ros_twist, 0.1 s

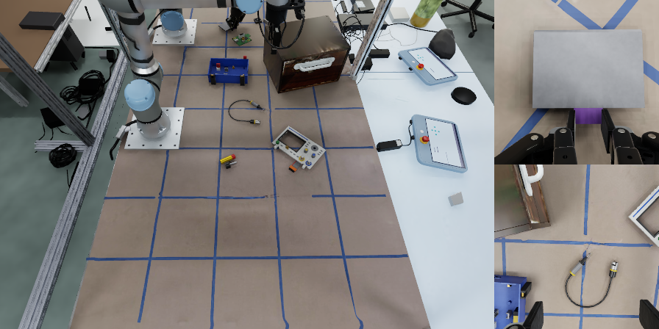R 538 -232 342, -3 -2 -100, 5 -100 2, 88. L 357 397 21, -20 23 -95, 77 64 -1, 28. Camera 436 -1136 1006, 0 49 -87, 100 -1 0

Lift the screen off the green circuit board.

right_twist: {linear: {x: 0.000, y: 0.000, z: 0.000}, angular: {x: 0.00, y: 0.00, z: 0.00}}
right_gripper: {position: 0.088}
left_twist: {linear: {x: 0.001, y: 0.004, z: -0.007}, angular: {x: 0.00, y: 0.00, z: 0.00}}
left_gripper: {position: 0.000}
